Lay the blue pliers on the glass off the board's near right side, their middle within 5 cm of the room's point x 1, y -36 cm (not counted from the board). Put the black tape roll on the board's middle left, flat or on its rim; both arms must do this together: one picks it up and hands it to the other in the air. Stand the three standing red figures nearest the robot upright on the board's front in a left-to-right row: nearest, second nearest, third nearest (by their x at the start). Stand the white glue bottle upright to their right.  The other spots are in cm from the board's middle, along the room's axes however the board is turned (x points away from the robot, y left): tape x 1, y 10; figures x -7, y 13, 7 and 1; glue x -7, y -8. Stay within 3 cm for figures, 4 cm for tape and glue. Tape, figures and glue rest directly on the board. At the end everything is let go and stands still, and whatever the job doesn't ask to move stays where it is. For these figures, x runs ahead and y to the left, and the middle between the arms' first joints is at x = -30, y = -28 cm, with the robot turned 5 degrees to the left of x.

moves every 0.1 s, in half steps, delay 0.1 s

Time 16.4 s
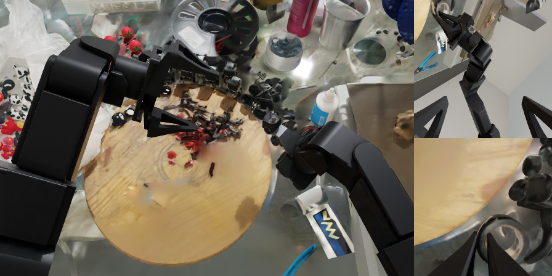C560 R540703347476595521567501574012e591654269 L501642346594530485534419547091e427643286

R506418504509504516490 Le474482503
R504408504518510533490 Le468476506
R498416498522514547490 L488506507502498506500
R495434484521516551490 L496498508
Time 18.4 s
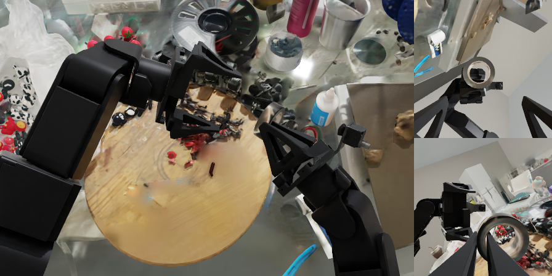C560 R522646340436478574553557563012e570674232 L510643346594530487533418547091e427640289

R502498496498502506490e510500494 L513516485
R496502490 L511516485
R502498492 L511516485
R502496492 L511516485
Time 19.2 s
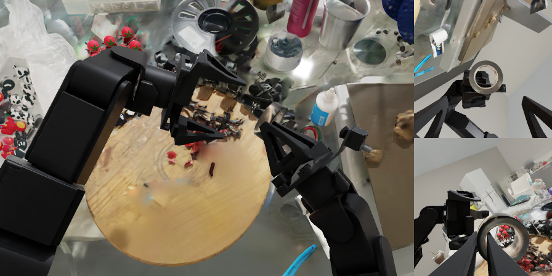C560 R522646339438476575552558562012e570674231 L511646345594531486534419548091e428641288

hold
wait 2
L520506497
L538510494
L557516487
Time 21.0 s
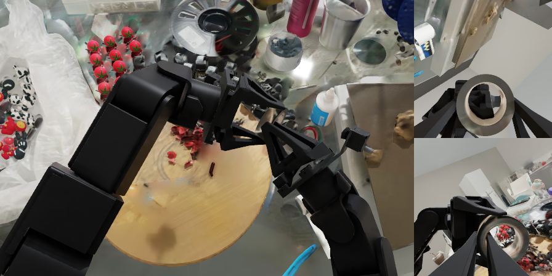C560 R523646339438476575552559562011e571674230 L527649341594529484533419548060e439646289

R496502500 L496502506502498502460
L496502506
L496502506
L496500504
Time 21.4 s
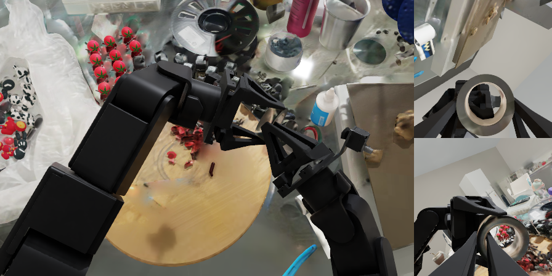C560 R523646339438476575552559562011e571674230 L527650341594529484533419547060e439646289

L496500504
L498500504
L498500504
L496500504
L496500504
R498500500500500500526 L496500504
R498500500500500500526 L496500504
R498500500500500500521 L498500504
Re514498505 L498496498
Re518498505 L486498509
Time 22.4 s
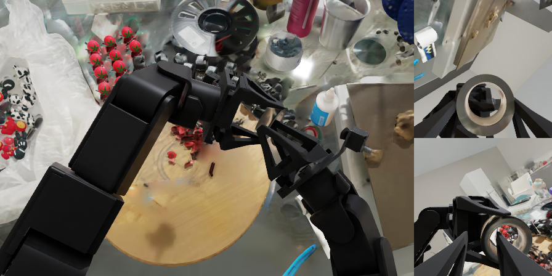C560 R522646339438476575552559562035e571674230 L527650342594531486534419548060e438645289

L475498519
R506496504 L444510535504500506490
R506494504 L418514548509500512490
R510500509498502496500 L402530545524498531490
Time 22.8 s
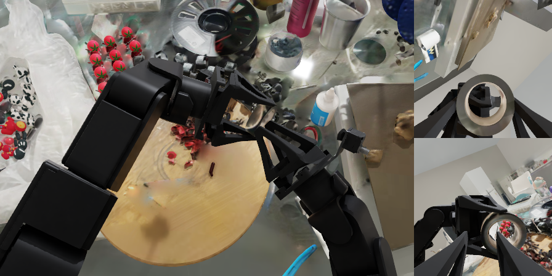C560 R522646339437477574552559562035e573673231 L519652346594532485535418545060e434643289

R517506515494504490500 L406542533534498542490
R529514525487508481500 L417540514536504544490
R538512536483510473500 L426530508540506544490
R555512549480514465500e536488540 L432524509542508544490
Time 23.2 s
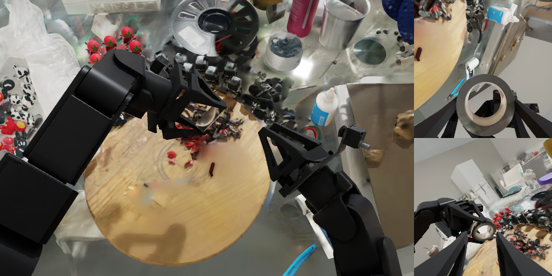C560 R525653342438495579561560552035e575673233 L501663351578562497561425526060e422636289

R563512559478516459500e539484552 L430524508542508544490
R563518557476514455500 L428528508542506546490
R557516557474514457500 L428526506540506546490
R555520557474514457507 L432532501538508544490
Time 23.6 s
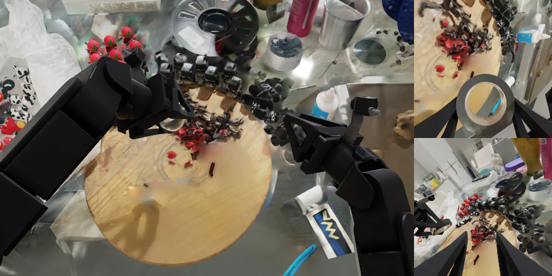C560 R540660354454534582585545530036e581669243 L483671355550584521586449502060e412630286

R555522561474514457507 L436536501538508544490
R555534561470514457500 L438546497536506544490
R557538561470514457500 L442558493534506544490
R553534555472514461500 L449576485530506541490
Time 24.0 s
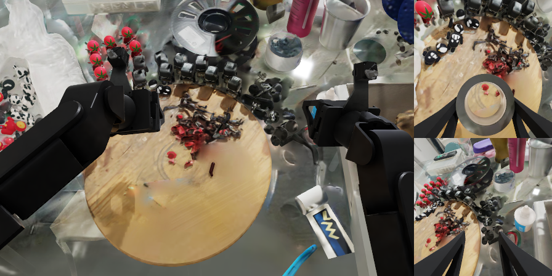C560 R550666363473559576596525515041e585664255 L471677359525586544597477490060e407628284

R549532552474512465500 L457584482526506537490
R540528542479510471500 L469588484515504527490
R536524536481510475500 L479588485505502516490e515540479
R529518525487506481500 L484574493502498508490e517538483
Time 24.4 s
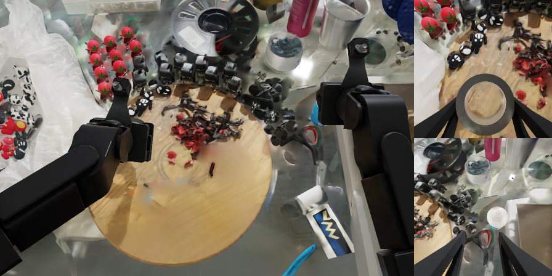C560 R558672370492574567600507505041e586658266 L463691358509581558599500484060e407632281

R519512521491504486500 L503564490
R517506511496504490500 L508538496
R510500509 L504526496
R506496508 L504520492
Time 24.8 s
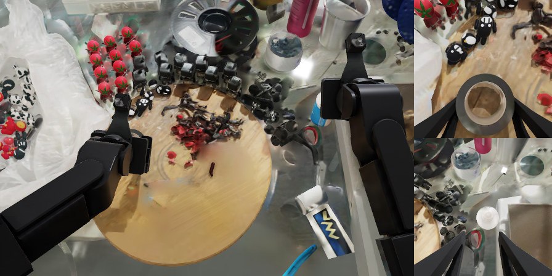C560 R560674372496577564600503503041e586656270 L463699359508581558599501485060e409636279

R504496508 L505516490
R506496508 L509512490
R506494508 L509510490
R504494506 L510510492
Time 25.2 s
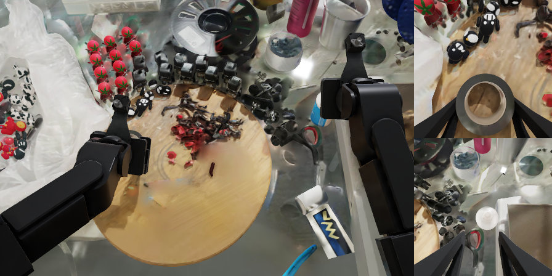C560 R560673373497577564600502503041e586656270 L462700358508581558599501486060e409636279

R504498502 L508508494
L504504496
hold
hold
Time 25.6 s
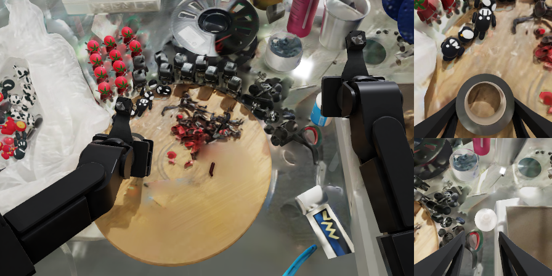C560 R561673373498577564600501503041e587655270 L464701357509582557599500485060e410637279

hold
hold
L500500500498500500525
L500498500498500500525
L500498502500500500522
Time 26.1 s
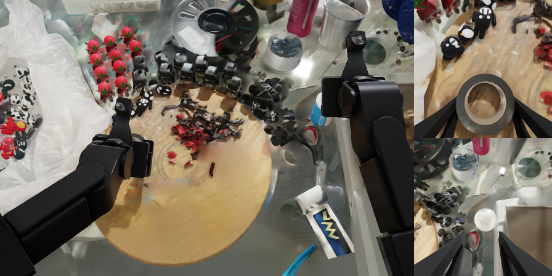C560 R561673373498577564600501503041e587655270 L463701357509582557599500485079e410637279

L500496504502500500505
L498482500
L500466496
L496436504500502502500
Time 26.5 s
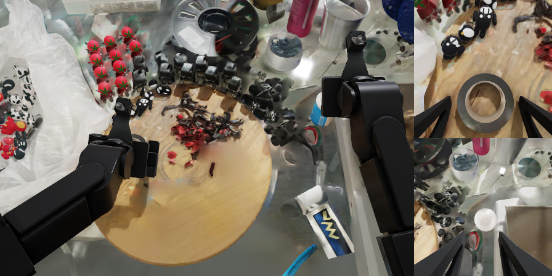C560 R561673373498577564600501503041e587655270 L464700356509583556599499486083e409635279

L489414515
L471404558502508502500
L462414580498512502500
L440438611494508504460
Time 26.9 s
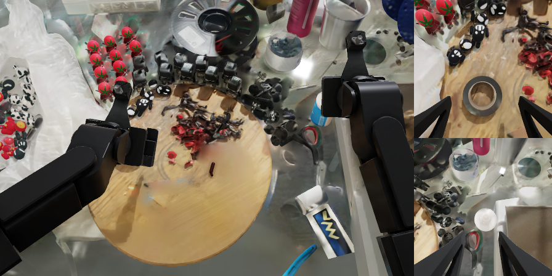C560 R561673373498577564600501503041e587655270 L463686363515585550597498475076e407627285

L418462626490506506460
L412484627491502510471
L430496616490502508491e559462565
L452522585492500504500e567480555
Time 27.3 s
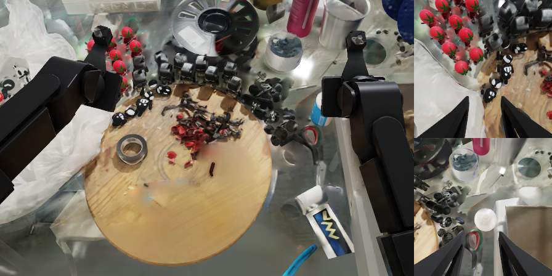C560 R561673373498577564600501503041e587655270 L453682383516589543594499467039e412619294

L453534566496492502500
L454530540498492504500
L461520528498492506500
L477506515
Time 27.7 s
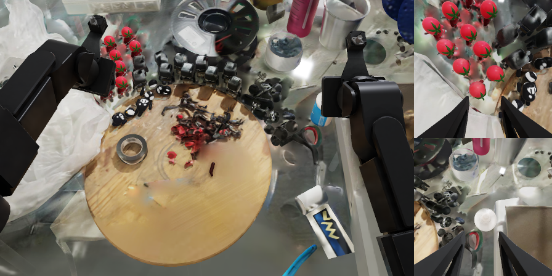C560 R561673373498577564600501503041e587655270 L447690391515590540595498470039e422617301

L489494513
L497484512
L497484512
L499484512
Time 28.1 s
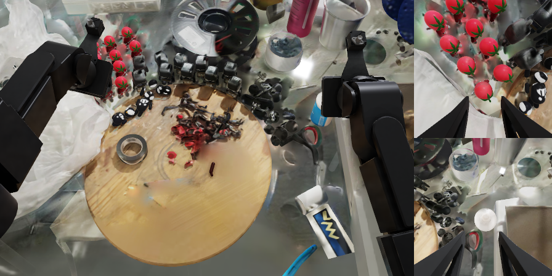C560 R561673373498577564600501503041e587655270 L446690391514590540596499470039e423617302

L500488508
L500496504
hold
hold
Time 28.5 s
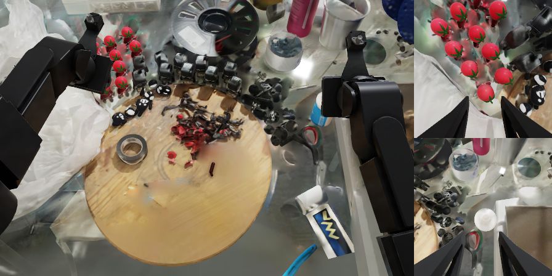C560 R561673373498577564600501503041e587655270 L446689392513590541595499470039e423616302

hold
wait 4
L502502502
L504502506
L504506504
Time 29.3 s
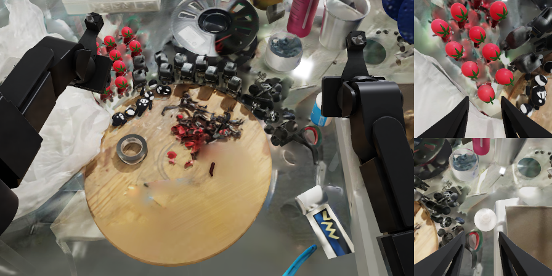C560 R561673373498577564600501503041e587655270 L446689393513590541595500470039e424616302

L502508500
L496514496
L494520494
L498524494
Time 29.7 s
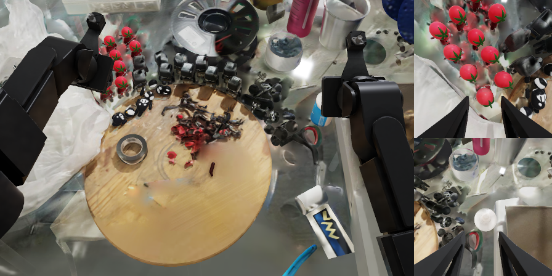C560 R561673373498577564600501503041e587655270 L446690393513590542595500470039e426616303

L502526494
L502526492
L498524492
L496524492
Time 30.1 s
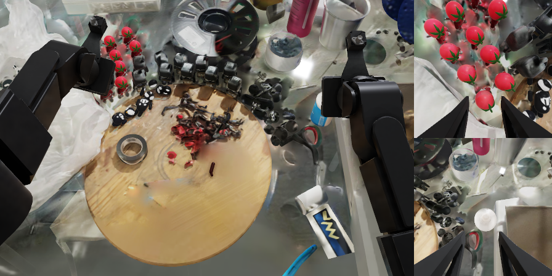C560 R561673373498577564600501503041e587655270 L447692394514590542595500470039e428616304

L496524492
L500522494
L500520494
L498516496
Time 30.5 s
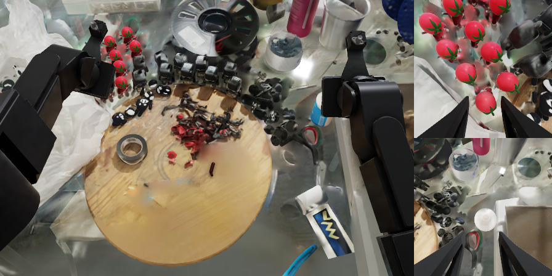C560 R561673373498577564600501503041e587655270 L447695393513590542595500470039e430617305

L498512498
L496506498
hold
hold
